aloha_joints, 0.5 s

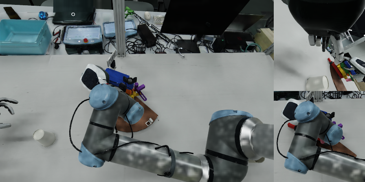R joints 28 -22 75 -216 -67 -150, 637 120 185, 29 7 -95, 64 73 25, 98, tips -27 83 201, -24 194 199, -52 159 185, -19 106 114, -62 116 85. L joints -35 -67 -127 17 64 37, 456 478 201, 18 -98 -7, -95 -19 23, 105, tips -65 -77 185, -59 -196 189, -84 -159 173, -37 -102 119, -79 -117 77. Camera 186 -29 844, 50 -7 -86, -6 -100 5
[-0.613, -1.170, -2.217, 0.296, 1.119, 0.652, 1.00, -0.065, -0.077, 0.185, -0.059, -0.196, 0.189, -0.084, -0.159, 0.173, -0.037, -0.102, 0.119, -0.079, -0.117, 0.077, 0.483, -0.392, 1.303, -3.771, -1.170, -2.624, 0.93, -0.027, 0.083, 0.201, -0.024, 0.194, 0.199, -0.052, 0.159, 0.185, -0.019, 0.106, 0.114, -0.062, 0.116, 0.085]

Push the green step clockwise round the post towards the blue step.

[-0.613, -1.170, -2.217, 0.296, 1.119, 0.652, 1.00, -0.065, -0.077, 0.185, -0.059, -0.197, 0.189, -0.084, -0.159, 0.173, -0.037, -0.102, 0.119, -0.079, -0.117, 0.077, 0.497, -0.382, 1.284, -3.758, -1.183, -2.620, 1.00, -0.027, 0.083, 0.201, -0.024, 0.193, 0.199, -0.052, 0.159, 0.185, -0.018, 0.106, 0.114, -0.062, 0.116, 0.085]
